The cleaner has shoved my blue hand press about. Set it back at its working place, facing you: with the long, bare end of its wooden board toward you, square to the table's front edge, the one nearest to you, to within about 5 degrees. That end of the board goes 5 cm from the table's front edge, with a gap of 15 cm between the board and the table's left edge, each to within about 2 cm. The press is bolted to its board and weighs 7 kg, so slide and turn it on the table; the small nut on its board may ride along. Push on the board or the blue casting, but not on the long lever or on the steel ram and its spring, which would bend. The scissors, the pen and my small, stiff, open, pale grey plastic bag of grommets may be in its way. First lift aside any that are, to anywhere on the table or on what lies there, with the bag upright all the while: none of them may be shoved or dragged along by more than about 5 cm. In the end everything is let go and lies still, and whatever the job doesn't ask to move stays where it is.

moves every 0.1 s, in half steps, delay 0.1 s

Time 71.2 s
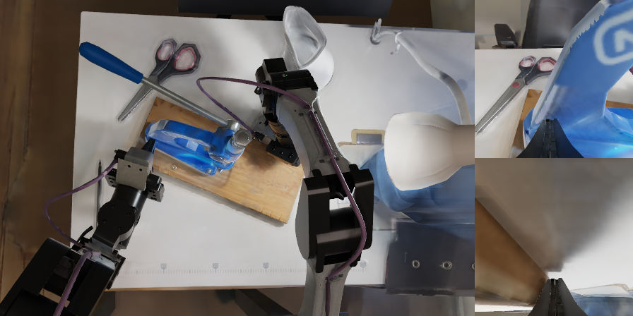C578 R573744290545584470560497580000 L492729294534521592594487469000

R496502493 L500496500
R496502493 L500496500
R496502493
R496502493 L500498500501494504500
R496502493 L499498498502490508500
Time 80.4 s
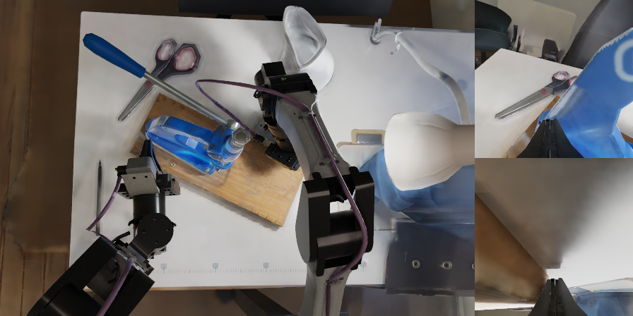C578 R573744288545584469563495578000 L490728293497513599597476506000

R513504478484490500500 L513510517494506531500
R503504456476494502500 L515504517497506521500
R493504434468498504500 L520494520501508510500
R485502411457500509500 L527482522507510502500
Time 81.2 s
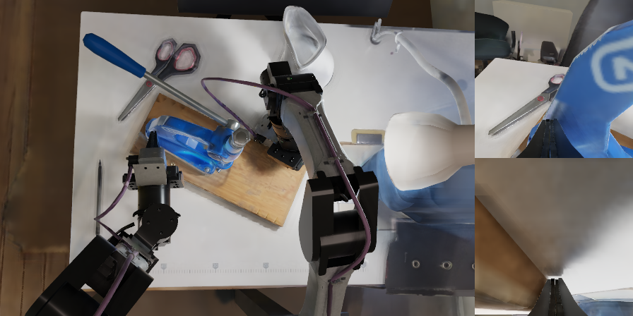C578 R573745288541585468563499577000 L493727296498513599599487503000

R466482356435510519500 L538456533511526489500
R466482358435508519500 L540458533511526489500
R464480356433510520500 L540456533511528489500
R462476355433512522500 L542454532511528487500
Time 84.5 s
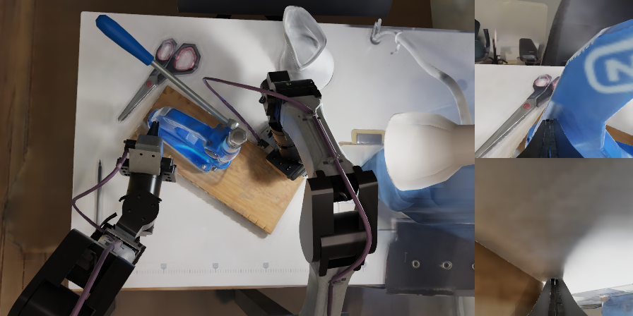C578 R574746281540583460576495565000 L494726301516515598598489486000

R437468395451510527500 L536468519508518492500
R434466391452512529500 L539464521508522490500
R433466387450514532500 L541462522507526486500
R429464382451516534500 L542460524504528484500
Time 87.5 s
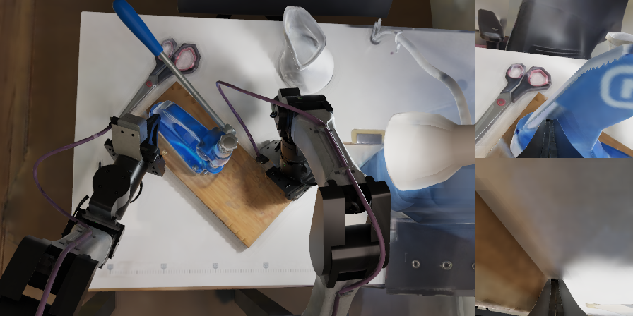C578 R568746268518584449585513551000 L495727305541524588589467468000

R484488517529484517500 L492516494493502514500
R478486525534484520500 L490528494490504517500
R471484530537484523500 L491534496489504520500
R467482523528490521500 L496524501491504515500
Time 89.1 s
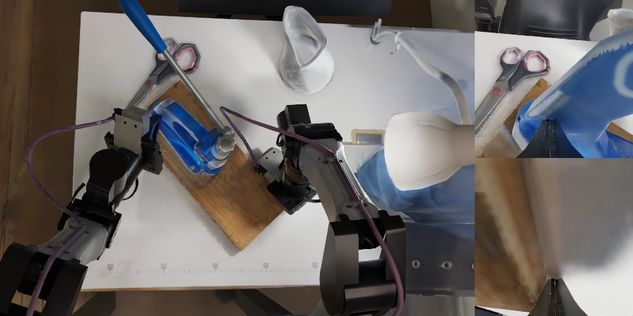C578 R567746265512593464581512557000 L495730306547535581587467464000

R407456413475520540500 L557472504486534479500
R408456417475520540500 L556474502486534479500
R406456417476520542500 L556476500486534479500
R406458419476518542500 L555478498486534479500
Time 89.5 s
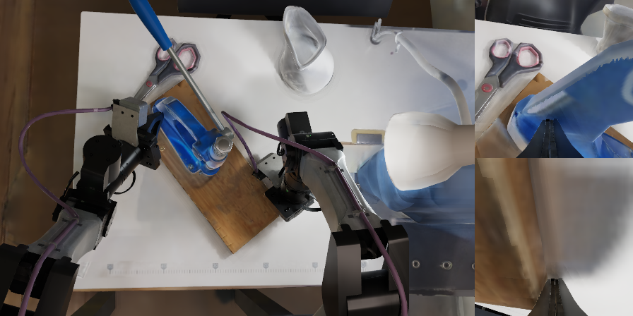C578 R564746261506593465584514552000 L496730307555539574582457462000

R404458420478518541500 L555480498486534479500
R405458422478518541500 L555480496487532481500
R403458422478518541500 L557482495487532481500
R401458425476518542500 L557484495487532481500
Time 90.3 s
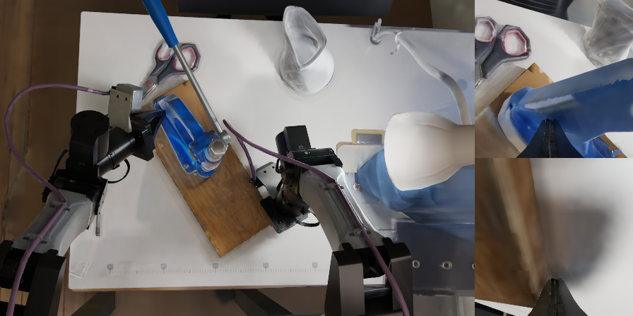C578 R560746256498594466589516542000 L498730308566545560572442463000

R398456436483518544500 L559492487484532479500
R397456438483518544500 L558494485482532480500
R397456440485518543500 L560496484482534480500
R396456443485520545500 L559498482482534480500
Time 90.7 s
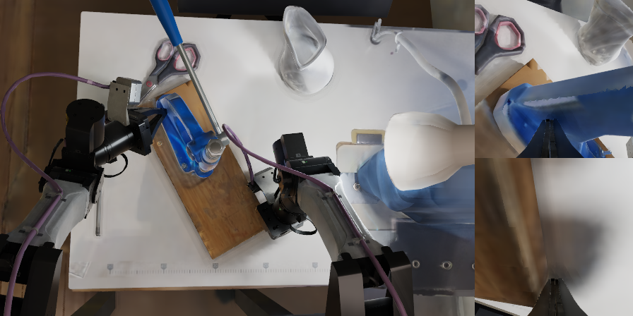C578 R557746253495594467592518536000 L498731308571545553567434466000

R397456447487520545500 L561500480482534480500
R398456451487520545500 L560500478480534480500
R396456453487518545500 L560502476481532482500
R395456455490518546500 L561502473481532482500
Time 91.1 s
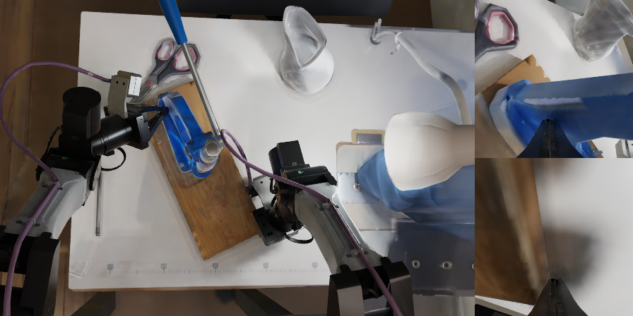C578 R554746249491594468594519529000 L499731309577546546562428468000

R396456459490518546500 L561504471481532482500
R395456462492518548500 L563504471480532480500
R394454466492516548500 L562506469480532480500
R395454470494514547500 L562506467481532482500
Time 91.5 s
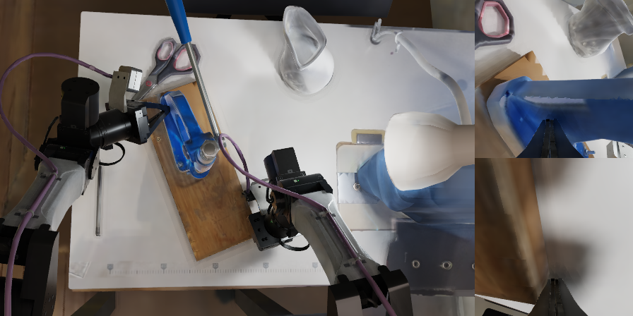C578 R551746247488594469595520523000 L500731309580545539558424471000

R398454473494514547500 L562506467483532482500
R406456481496510547500 L556506469486528485500
R416458487497506544500 L552506470491524488500
R429464498501504537500 L541508475494518491500
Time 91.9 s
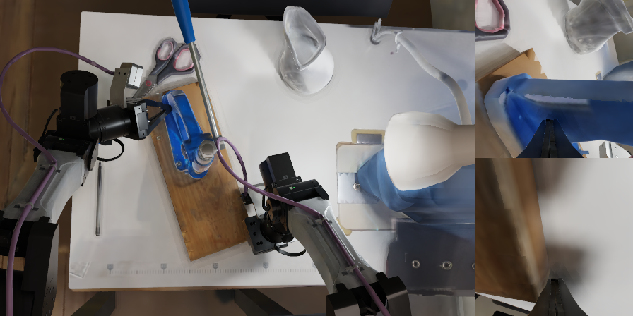C578 R549746245486594470596520518000 L501731309582545535554420473000

R437466504505502534500 L532510481494514493500
R443470511508502529500 L526512483495512495500
R448472514509502527500 L521512486495510495500
R450472515509502527500 L519512487495510495500
R456474520512500524500 L516512490495508497500
R459476523514500521500 L512514491495506497500
R464476526515500519500 L509514494496504499500
R469478531517500516500 L503514497
R469478531517500516500 L503516497496502499500
R469478531517500516500 L503516497
R469478531517500516500 L503516497
R469478531517500516500 L503516497
R469480531517500516500 L503516497
R470480529514500515500 L503514497
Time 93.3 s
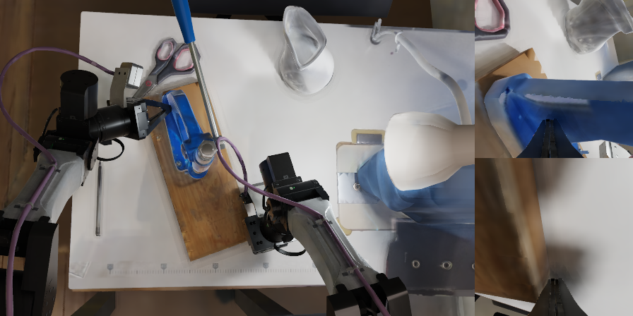C578 R549746246486595471596520518000 L501731309582545534554420474000

R473482524512500515500 L503512497
R475486515506500513500 L503502497
R476488512503500512500 L504496499
R476488511503500512500 L504494499
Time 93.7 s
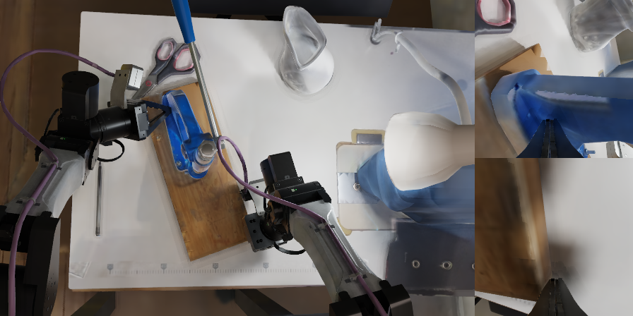C578 R549745247484596475596521519000 L501734309582546533554420475000

R476488511503500512500 L504494499
R476488511503500512500 L502496499
R476488511503500512500 L502496499
R476488511503500512500 L502496499
R476488511503500512500 L502496499
R476488511503500512500 L502496499
R478488510503500512500 L502496499
R478488510503500512500 L502496499
R484488517506502513500 L498496501
R491486521506506515500 L492498500499502498500
R493486535508512516500 L487502507499504496500
R496488547509516518500 L483506513497504497500
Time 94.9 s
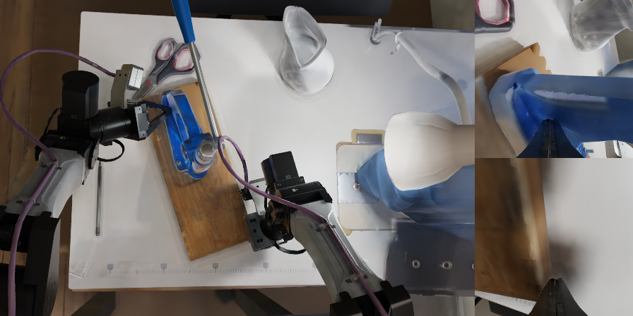C578 R548745248482595476596523519000 L501733309583546532554419476000

R492492556510518514500 L482512517497504495500
R493498558507520511500 L479516522497504497500
R493506543502518506500 L486516516
R491510529499518502500 L490516511
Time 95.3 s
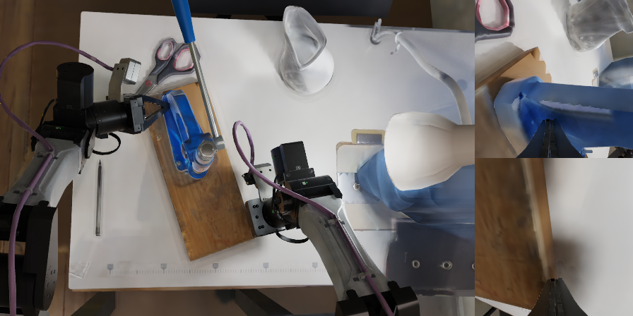C578 R546743256472595484594530515000 L500734312586543529550417475000

R481506507493514506500 L506514500500504500500
R471500491489510511500 L518510497499506498500
R454494475482506519500 L531508492501510498500
R438486463479504528500 L547506483503514495500
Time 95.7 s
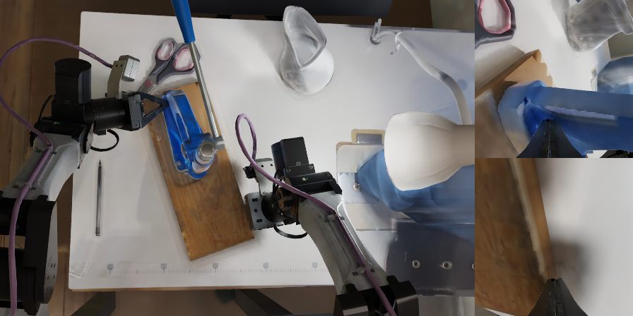C578 R545743258471595486595531510000 L500734312586542528549416475000

R428480455476502535500 L556504479503518495500
R415474446473500540500 L568502474502522493500
R415474444473502540500 L568504469498522492500
R416476442473506538500 L571504465496524491500
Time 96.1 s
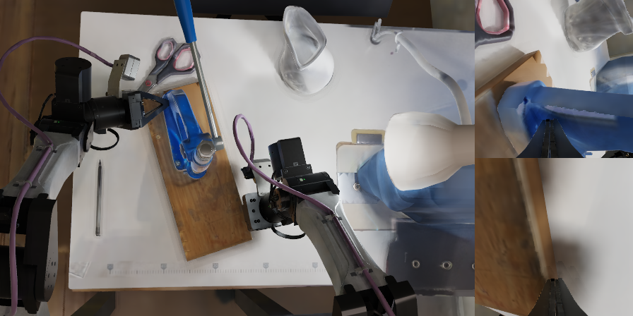C578 R543743258470594485594532510000 L500734313587541527548416475000

R421476442476510535500 L572506460491524490500
R425476443478510533500 L573508456487526489500
R427476445480510532500 L574510451485526490500
R430478446479510530500 L573510448482528488500
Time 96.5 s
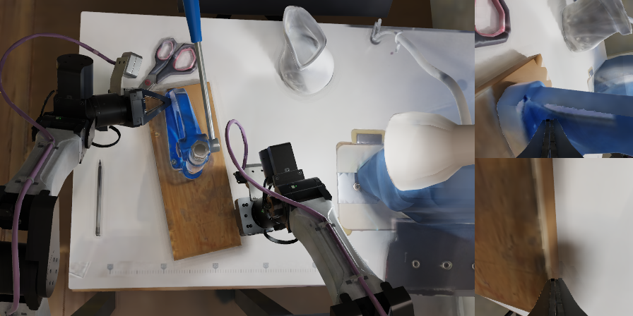C578 R539742255466593485593535507000 L501734313588540525546415475000

R432482448479510528500 L574512443480528489500
R433484450478508527500 L575512441480528489500
R474500465483512507500 L575514439480528489500
R497506480490516494500 L576514434478528489500
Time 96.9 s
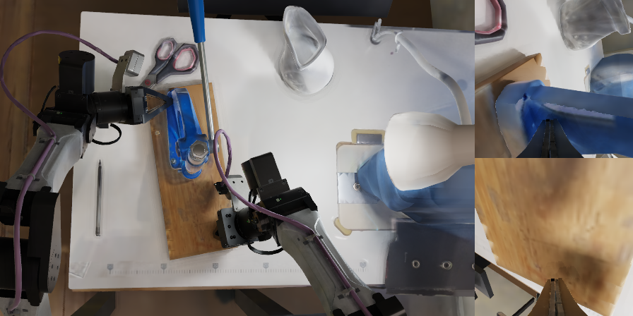C578 R527739249451585479586551504000 L502734313589540522544413478000

R504510484493514489500 L577516432476528488500
R504512484494514487500 L579516430476530488500
R507514486496514485500 L580516427474530488500
R507514488496514485500 L581518425474530488500
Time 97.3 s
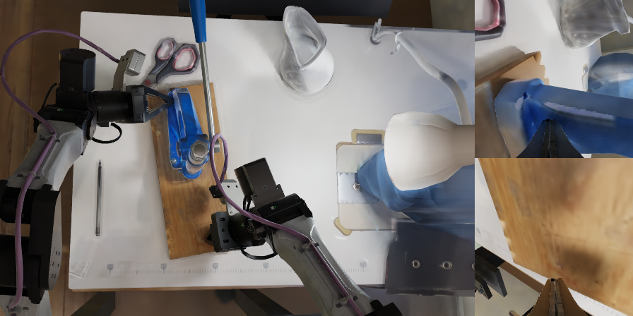C578 R523738247448583479584554500000 L503734313590539520543412480000

R507514488495514483500 L581518423474530488500
R508516492495514483500 L582518420474530488500
R508518490495514483500 L584518418472532487500
R508518492495514483500 L583518416472532487500
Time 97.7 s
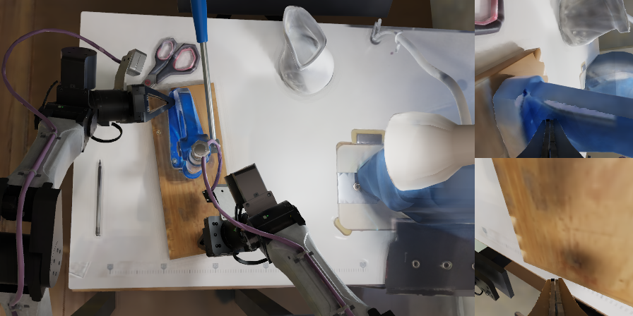C578 R520737245447582479584553498000 L503734313590539518542411482000

R508516490498514484500 L585518415472532487500
R506516492498514484500 L583518414472532489500
R511516495498514484500 L582518418474530488500
R516518498497514482500 L580516421477530490500
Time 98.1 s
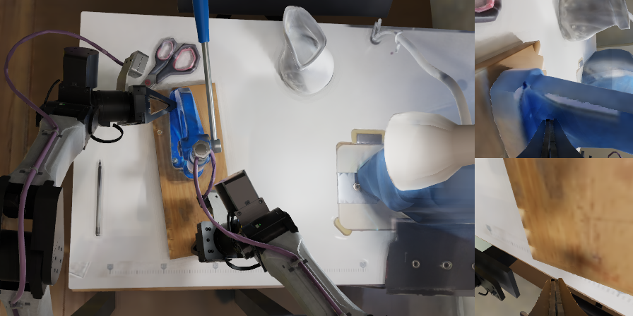C578 R516736242447582478585553494000 L504734311591538514540409487000

R536526503498514478500 L568516430481526491500
R551532505501512471500 L557516441486522493500
R568540507501512465500 L542516454491516496500
R579544508502512460500 L530514465493512498500
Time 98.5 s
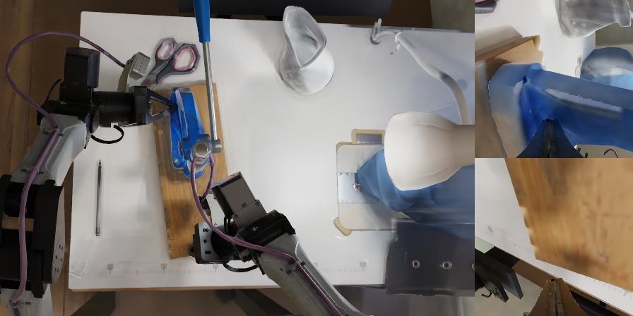C578 R516737241448583479585552492000 L505734310592538512539409489000

R585546507503512458500 L521514472494510500500
R583544503501510458500 L515514477496508499500
R574538499500508461500 L511514480496506499500
R568534500501506465500 L507514486496504501500
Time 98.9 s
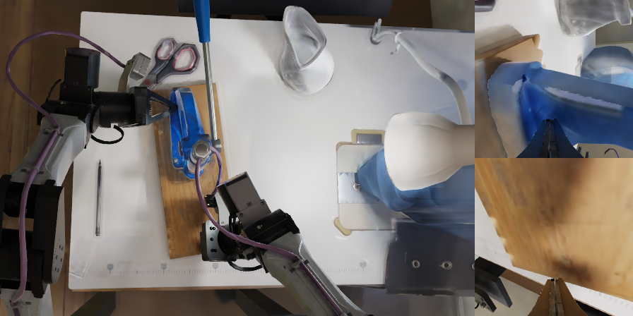C578 R520739242453586481588546490000 L505734310592538511539409488000

R566532499500506467500 L501514489496502501500
R566532499500506467500 L498514492499500502500
R567532497500506467500 L493512496
R567532495500506467500 L489512499499498502500
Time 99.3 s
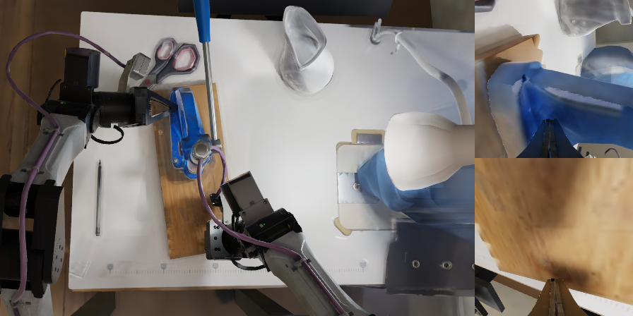C578 R523740243458589482591541490000 L505734310592538511539409488000

R564530493498506468500 L485512500
R559528495498506469500 L485512500
R553524496499506473500 L489512499
R551524497497506474500 L491512498
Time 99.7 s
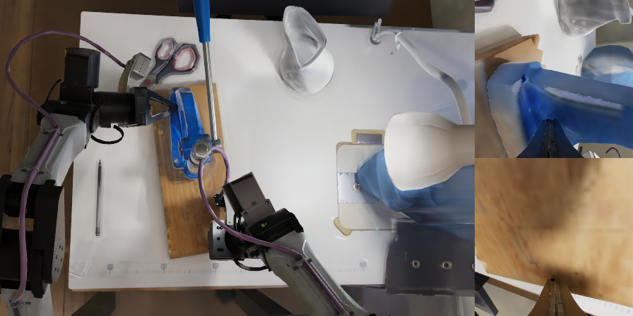C578 R526741243461591483592537489000 L505734310592538511540409487000

R551524497497506474500 L491512498
R551524497497506474500 L491512498
R546522494498504476500 L491512498
R542522495500502475500 L491512498
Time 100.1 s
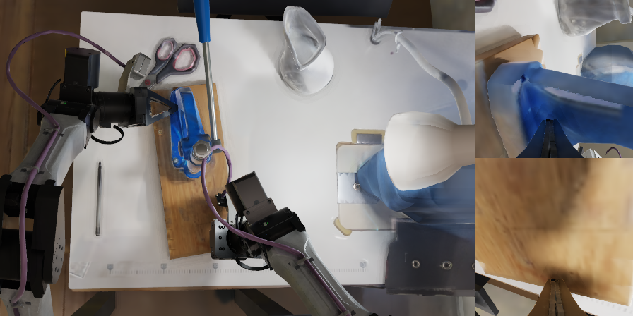C578 R527741243461590483592537488000 L505734310592538511540409487000

R540522494500502475500 L491512498
R540522494500502477500 L492510500
R540522494500502477500 L492506502
R538522494500502477500 L496504501
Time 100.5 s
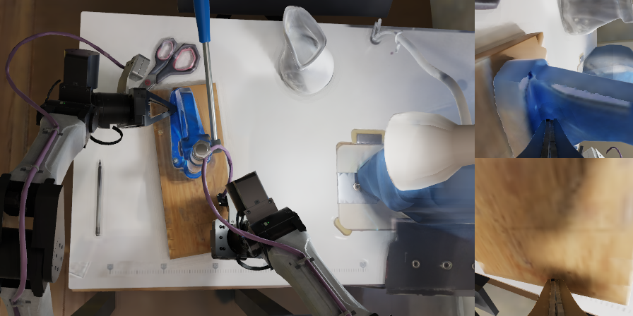C578 R527741243461591483592537488000 L504735309592539511540409488000

R538522494500502477500
R536522495500502477500
R536522495500502477500
R536522495500502477500
R536522495500502477500
R536522495500502477500
R536522495500502477500
R536520495500502477500
R536520495500502477500
R500500500500500500500 L500500500
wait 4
R502494501498498501500
R506486500496496501500
R517480508490490503500
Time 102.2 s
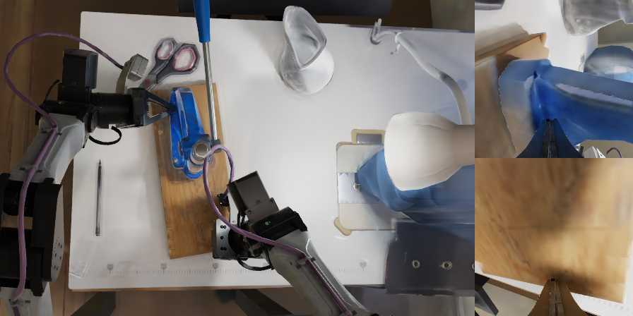C578 R528741243462591482592536487000 L503736310591539511540409488000

R522474519486486504500
R530474535484482510500
R534476541483478515500
R539480537480476518500
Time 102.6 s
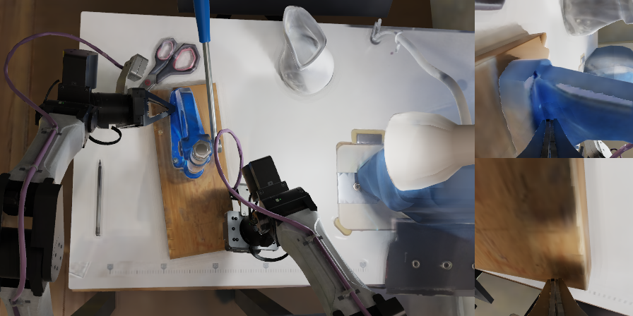C578 R534740245465589472593533487000 L503736310591539511540409488000

R538480533480474518500
R520478522488478516500
R512488515488478516500
R511496511485478514500
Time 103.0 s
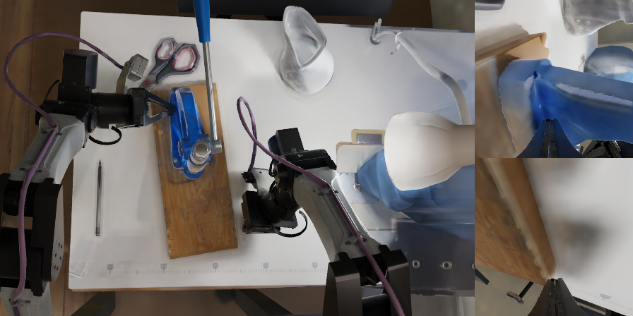C578 R542739251464584460593536491000 L503736310591539511540409488000

R508502514487484512500
R501506512490486511500
R491504506492488510500
R485506506494490510500
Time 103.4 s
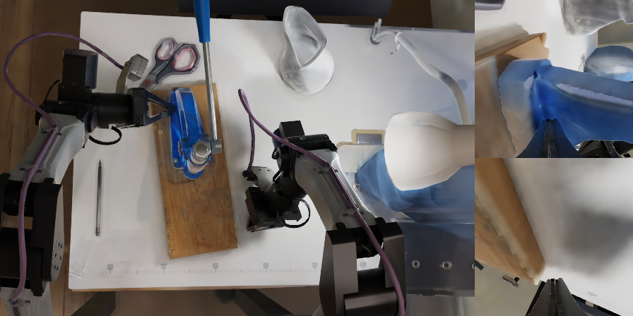C578 R544742252464579450592539495000 L503736310591539511540409488000

R484508508494492508500
R484504510496494507500
R480502511496496507500
R475502509496494507500
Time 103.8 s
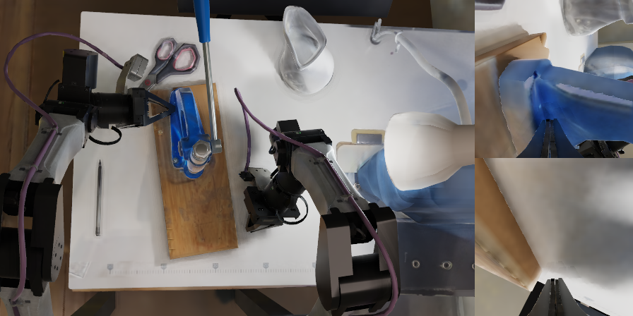C578 R544744252465576446592540497000 L503736310591539511540409488000

R473500507496494507500
R475496507498496507500
R479494508498498507500
R482490509500500506500
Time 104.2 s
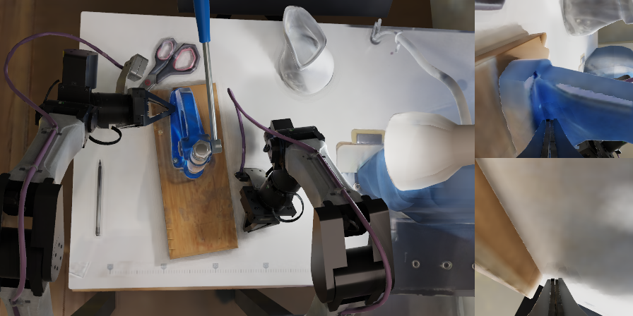C578 R543745252466575444592540498000 L503736310591539511540409488000

R482490509500500506500
R482492509500502506500
R482492509500502506500
R483492507500502506500
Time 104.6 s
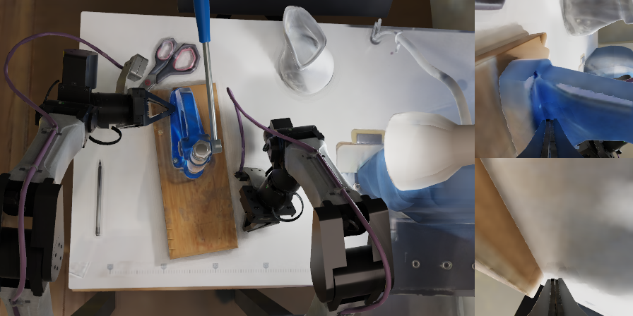C578 R543745252466575444591541499000 L503736310591539511540409488000

R488494503
R494496500
hold
hold
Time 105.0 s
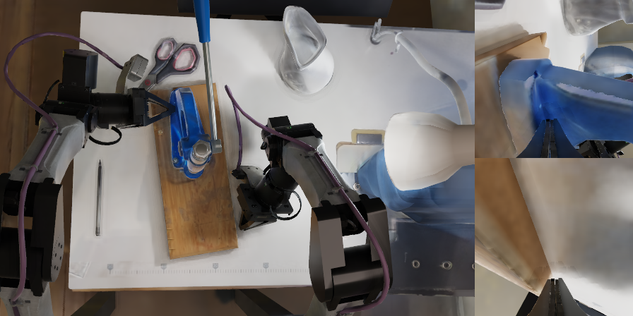C578 R541744253464574444590543498000 L503736310591539511540409488000

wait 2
R500502500 L501500502
R498502501 L501500504
R483498498499504502500 L511500503499504498500
R470496498497508505500 L521500503499506498500
R460492496496512509500 L531500498499508496500
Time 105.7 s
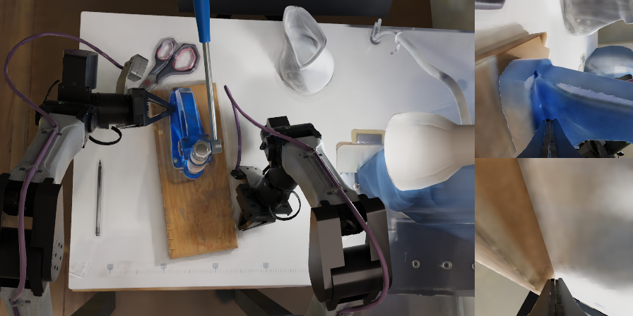C578 R540744252463573443590544497000 L503736310591539511540409488000

R455488495495516514500 L541500491498512494500
R445484496495516520500 L543504482496514493500
R434480493495516526500 L552504478496516493500
R429480490496518526500 L553504475496518491500
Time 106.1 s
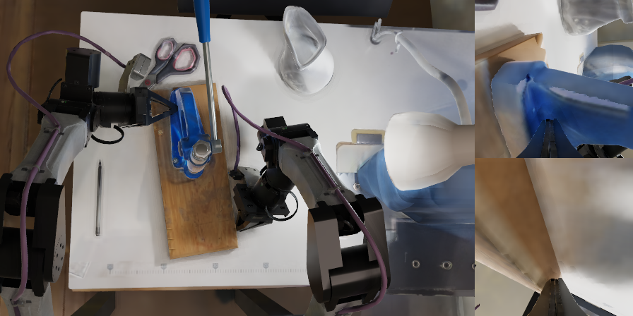C578 R539744252463573443591542494000 L505735310591539511540409488000

R424480487496522526500 L553504474494518491500
R419480484496522526500 L554504471494518491500
R415476483498522525500 L556506469492520492500
R413474484496522526500 L555506467491520490500
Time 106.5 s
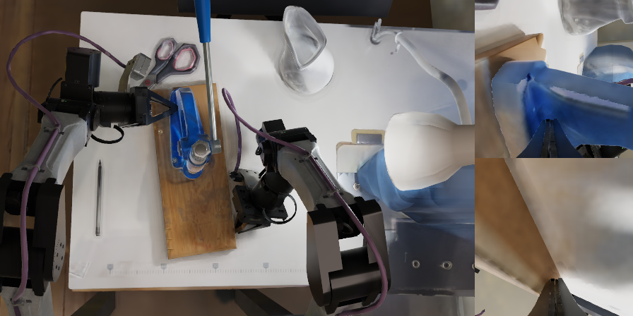C578 R538744251462574444592539489000 L505735310591539510540409489000

R410474482496524526500 L557506464491520490500
R411472484497524528500 L558506462491520490500
R410472482497524528500 L558506460489522490500
R409470485496522530500 L559506457489522490500
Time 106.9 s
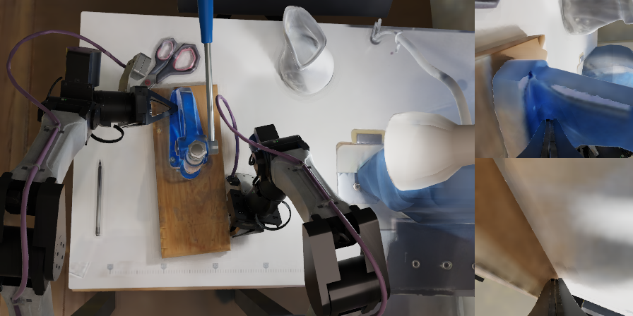C578 R535745249463576446593534484000 L505735310591539510540409490000

R409470485496522530500 L559506456489522489500
R410468487496522532500 L560508455489522489500
R409468485497522534500 L560506453489522489500
R412468488497520536500 L560506455489522489500
